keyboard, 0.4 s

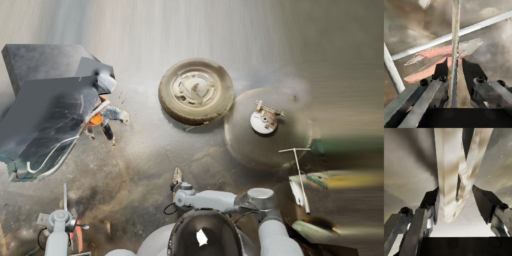R -75 1590 310, -17 91 39, -98 -17 -4, 44. L -594 1498 104, -27 96 5, 18 0 98, 20. Camera 1612, 0 93 37, 100 0 0

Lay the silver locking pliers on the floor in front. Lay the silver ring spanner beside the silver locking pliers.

R> f3 x44 L> x20
